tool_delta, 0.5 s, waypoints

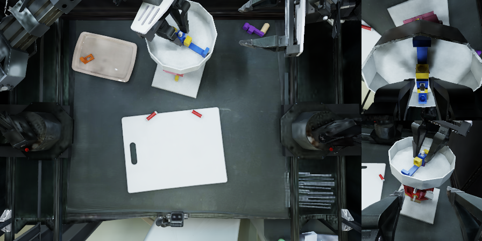R 143 403 219, -94 34 0, -4 -11 99, 61. L 5 449 216, 37 90 -23, 53 0 85, 22. Camera 701, 1 100 3, 100 -1 0

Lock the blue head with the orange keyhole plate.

R500500500500500500501 L504493439501505519511
